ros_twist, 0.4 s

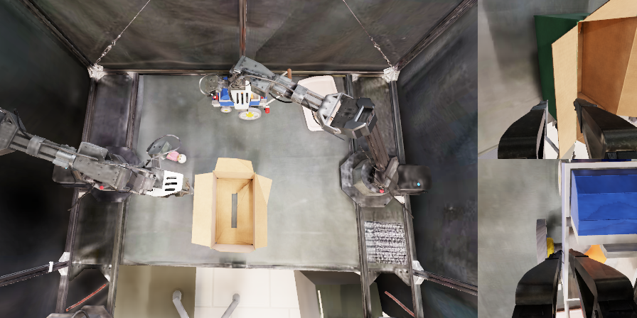R 258 -4 109, -1 -3 -100, 100 3 -1, 3. L -74 159 206, -2 -51 -86, 0 -86 51, 26. Camera -144 -1 987, 21 1 -98, 2 -100 -1

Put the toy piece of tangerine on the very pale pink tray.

right_twist: {linear: {x: -0.105, y: -0.038, z: -0.009}, angular: {x: -0.04, y: 0.01, z: -0.03}}
right_gripper: {position: 0.000}
left_twist: {linear: {x: 0.000, y: 0.000, z: 0.000}, angular: {x: 0.00, y: 0.00, z: 0.00}}
left_gripper: {position: 0.026}
